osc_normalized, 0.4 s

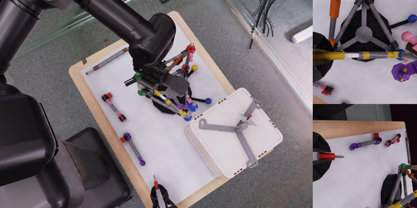R 237 -256 55, 19 79 -58, 97 -23 0, 14. L 412 65 179, 0 -1 -100, -88 -48 1, 15. Camera 270 -193 1102, 13 21 -97, 85 -53 0

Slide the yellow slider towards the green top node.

[0.000, 0.000, 0.000, 0.000, 0.000, 0.000, 1.00, -0.025, 0.047, 0.030, 0.000, 0.000, 0.000, 0.74]
